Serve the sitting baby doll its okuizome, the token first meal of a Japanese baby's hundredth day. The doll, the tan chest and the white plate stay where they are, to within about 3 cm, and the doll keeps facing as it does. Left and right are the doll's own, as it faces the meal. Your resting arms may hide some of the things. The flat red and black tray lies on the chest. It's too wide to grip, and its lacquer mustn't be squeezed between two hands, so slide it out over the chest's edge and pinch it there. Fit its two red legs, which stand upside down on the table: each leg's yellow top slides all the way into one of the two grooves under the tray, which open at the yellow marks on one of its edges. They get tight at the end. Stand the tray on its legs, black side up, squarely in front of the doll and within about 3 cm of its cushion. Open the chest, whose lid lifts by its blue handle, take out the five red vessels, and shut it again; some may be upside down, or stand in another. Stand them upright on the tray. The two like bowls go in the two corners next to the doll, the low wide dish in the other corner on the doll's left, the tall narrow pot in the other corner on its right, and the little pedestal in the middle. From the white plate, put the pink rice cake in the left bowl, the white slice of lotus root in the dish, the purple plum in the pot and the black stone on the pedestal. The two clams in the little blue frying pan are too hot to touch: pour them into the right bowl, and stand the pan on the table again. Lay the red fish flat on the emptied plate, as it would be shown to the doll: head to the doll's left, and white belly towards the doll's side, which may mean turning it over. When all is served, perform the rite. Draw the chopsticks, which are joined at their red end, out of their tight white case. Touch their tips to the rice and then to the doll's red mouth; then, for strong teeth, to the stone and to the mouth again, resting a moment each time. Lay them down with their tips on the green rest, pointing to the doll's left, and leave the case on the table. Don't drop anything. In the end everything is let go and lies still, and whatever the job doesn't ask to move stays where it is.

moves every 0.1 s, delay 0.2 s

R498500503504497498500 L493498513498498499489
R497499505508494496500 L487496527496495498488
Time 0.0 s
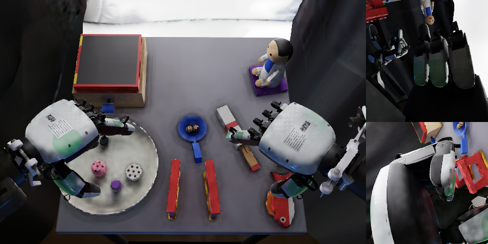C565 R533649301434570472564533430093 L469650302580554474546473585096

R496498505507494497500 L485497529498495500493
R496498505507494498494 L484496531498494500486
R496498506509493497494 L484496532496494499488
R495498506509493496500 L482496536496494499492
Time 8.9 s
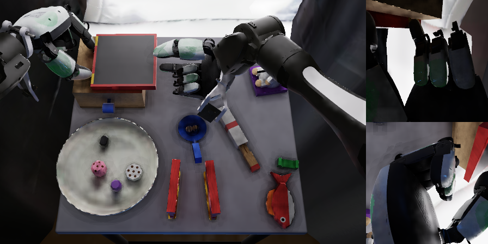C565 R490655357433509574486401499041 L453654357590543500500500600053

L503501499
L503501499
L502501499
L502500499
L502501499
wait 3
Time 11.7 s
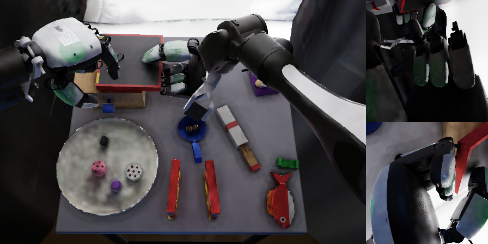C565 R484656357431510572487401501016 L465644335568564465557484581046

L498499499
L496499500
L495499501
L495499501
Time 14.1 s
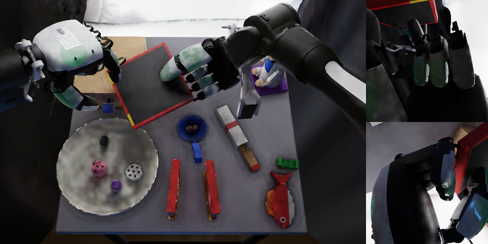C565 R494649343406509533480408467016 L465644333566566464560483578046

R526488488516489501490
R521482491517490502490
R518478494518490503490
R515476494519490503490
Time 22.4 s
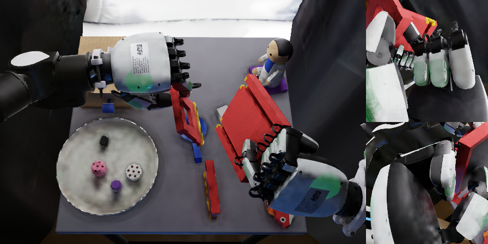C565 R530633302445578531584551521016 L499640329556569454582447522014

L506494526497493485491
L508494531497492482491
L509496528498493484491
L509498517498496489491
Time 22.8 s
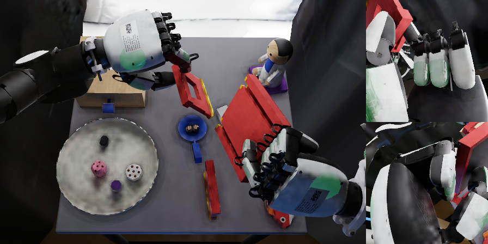C565 R530633302445578531584551521016 L500638340572555458568434532014

L512498511498497490491
L512497510499496489491
L511497509499496490491
L510498506498498492491
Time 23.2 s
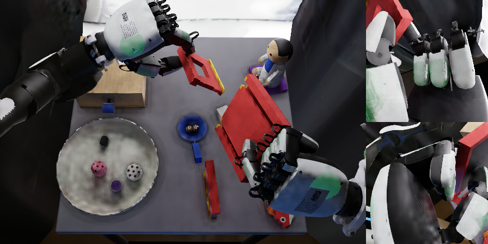C565 R530633302445578531584551521016 L503636347583541463554425538014

L509498504499499493491
L509498503499498494491
L509498501499499494491
L509499500499499494491
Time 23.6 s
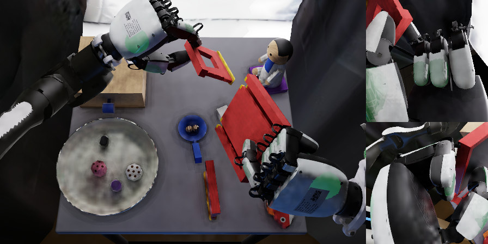C565 R530633302445578531584551521016 L506636350588532466545421542014

L508499501499499494491
L506499500500500496491
L503499500
hold
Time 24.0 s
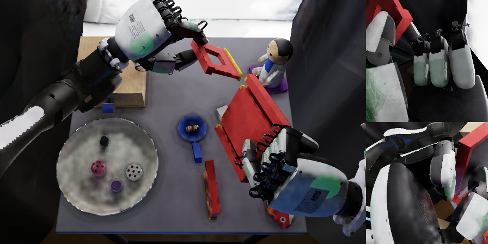C565 R530633302445578531584551521016 L509636350591525467538419544014

hold
hold
hold
hold
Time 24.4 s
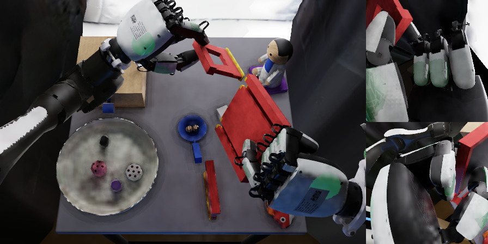C565 R530633302445578531584551521016 L510636350591524467538418543014

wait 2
L500497496500499500491
L500494492500498499491
L501494488
L500494489
L500495491
L501496492
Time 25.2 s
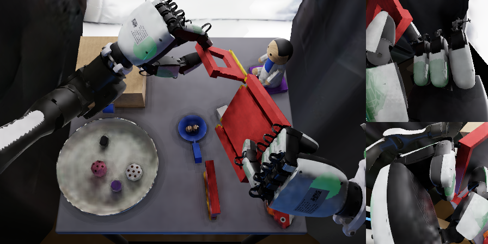C565 R530633302445578531584551521016 L511634347592523468536417543014

L501497493
L502498493
L503497492
L502497492500501500491
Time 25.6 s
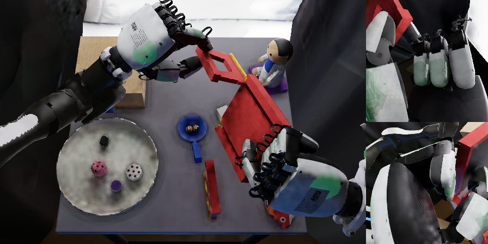C565 R530633302445578531584551521016 L511633345592523468536418544014

L502498494
L500499498
hold
hold
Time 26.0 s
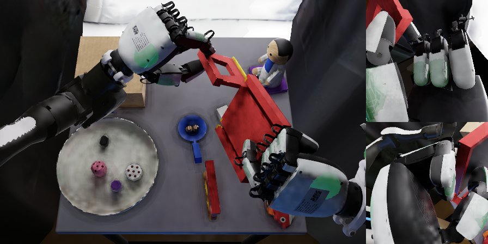C565 R530633302445578530584551521016 L512632342592523467536418544014

hold
L503497493
L505495486500501499491
L508492479
L508490477
L508489473
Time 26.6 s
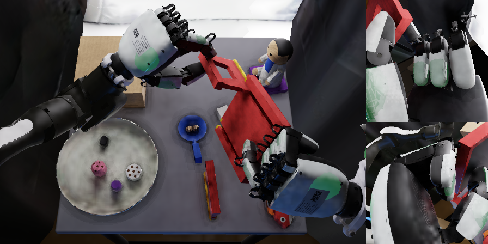C565 R530633302445578530584551521016 L512631340592523468536417543014

L508488473
L508488473
L507489476
L504492483
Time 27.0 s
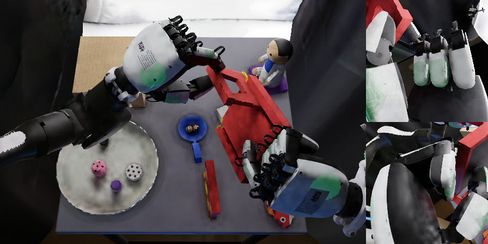C565 R530633302445578530584550521016 L515627330592523468536417543014

L503494487
L503495489
L502496492
L502496493
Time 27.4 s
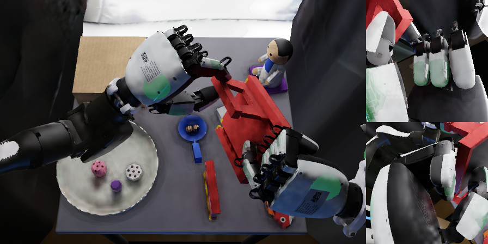C565 R530633302445578530584551521016 L517624324592523467536417543014

L503495491500500500491
L504495489
L504495489
R501501502 L505495489500500499491
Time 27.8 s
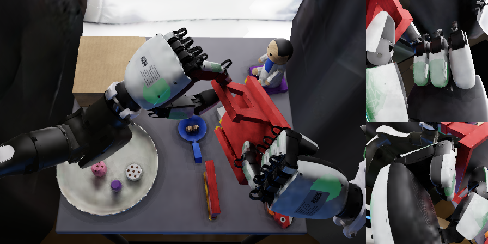C565 R530633301444578530583551522016 L517623323592524469536417543014

R501501502 L506494487
R501501502 L506494487
R501501502 L506495489499503498491
L507496490499504498491
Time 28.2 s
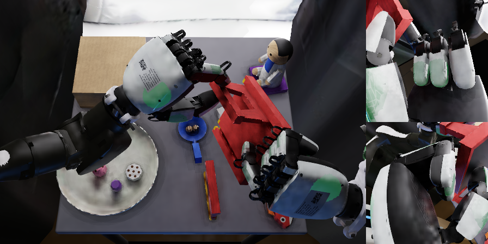C565 R530633301444577530583551522016 L516623322593525473535417544014

L506496492500503498491
L505497493500503498491
L505497493
L504498495
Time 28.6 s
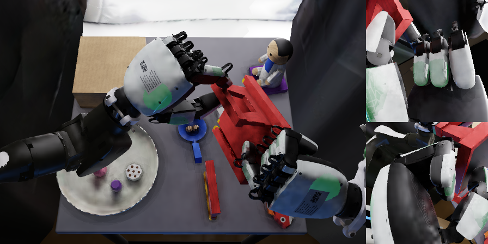C565 R530633301445578530583551521016 L517622320593524471535417544014

L502499497
L502499497
L502499497
L502499497
L502500497
L502500498
L502500498
L501500498
L501500498
L501500498
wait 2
R496495510496500504490 L501500499499500500528
R492491520492499509490 L501500499499500500528
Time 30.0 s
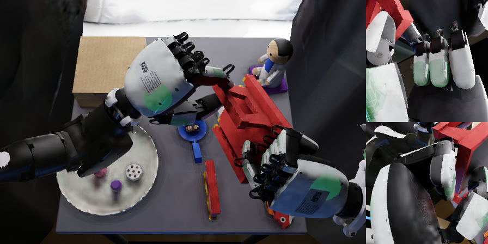C565 R530633302445578530583551522016 L517621319593523470535417543014

R489485531492499512490 L492496497500501501519
R486483532492498514490 L478494505502497504513
R490484525496500510490 L475497510501496504509
R493483530496501510490 L476501504502499510506
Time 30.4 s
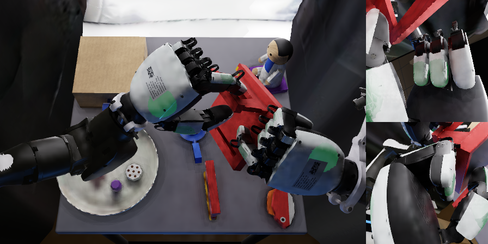C565 R527631308436575517577562516016 L519618315592520465534416542028

R494481538492501512490 L476504499503502516500
R497481536496504511490 L479504499502501514500
R497478539496505512490 L482510494502502515500
R497475545492505515490 L483516486502505519500
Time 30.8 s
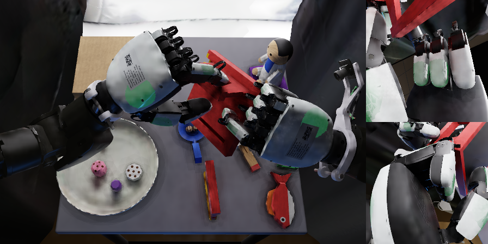C565 R521629314428569504569571513016 L511615316589530466542418539033

R501474543496507513490 L487516488501504516500
R504468551494512516490 L492521483501505518500
R503461560489513520490 L494526478501507521500
R504457562488515522490 L496522483501505515500
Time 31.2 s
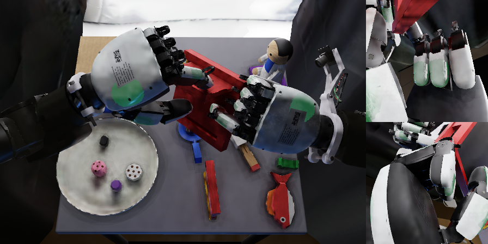C565 R517631316427568494567573517016 L505616315582545464556425535033

R503451567484518527490 L498515491500502508500
R502447570481520530490 L499511495499501504500
R502448570480520530490 L499511495499501504500
R501449569480520530490 L499512495498500504500
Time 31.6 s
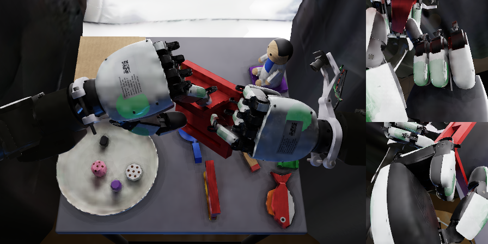C565 R517634314433574494571566525016 L505619311574556462567432531033

R501449569480520530490 L498512495498500504500
R501449569479520530490 L498512496498501503500
R501449570479521531490 L498512496498501503500
R501450570479521530490 L498512497498500504500
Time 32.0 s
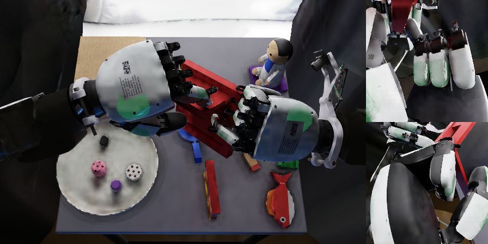C565 R517633314434575495571565526016 L505619311574556462567432530033

R501450570479521530490 L498512497499500504500
R501450570479521530490 L498513497499500504500
R501450570479521530490 L498513496498500504500
R501450570479521530490 L498512496498500504500
R500500500500500500490 L500500500500500500500
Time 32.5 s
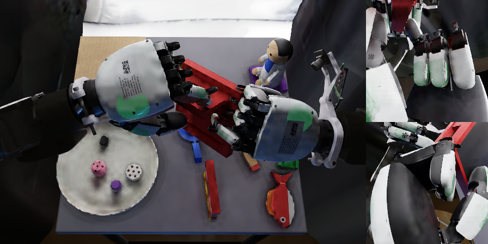C565 R517633314434575495571565526016 L505619311574556462567432530033

hold
L499503499
R500504498 L499507498
R500505498 L499508498
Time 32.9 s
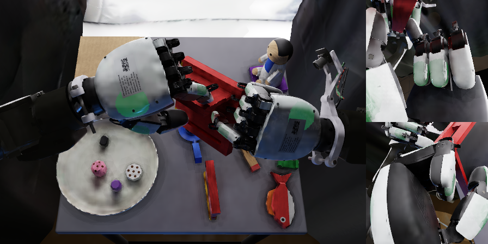C565 R517632314432573496570566526016 L505618311575555462566431530033

R500505498 L498508498
R500505498 L499507503496502503500
R500504497 L500504509494504504500
R500504497 L502502513494505504500
R500504496 L503501515495504503500
R499506492502496497490 L503502516495504503500
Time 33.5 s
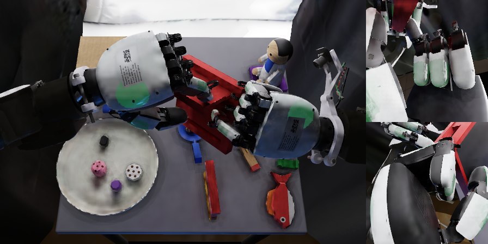C565 R518632315432573496570567524016 L505617312572553455568435532033

R498507489503494496490 L503504515495505504500
R497507487502494496490 L503503517496505504500
R496506486501494497490 L502503520496504503500
R495506487501494498490 L495497518498502503500
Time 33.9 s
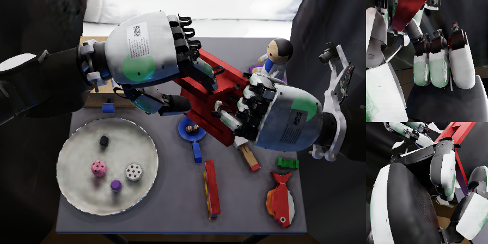C565 R519631318431573499571567521016 L507616316566550444573440533033

R497508489500495497490 L488490518499500502500
R498508492500496497490 L479485514501497500500
R499508495499498497490 L474481512503495499500
R500507497 L479485511502494499500
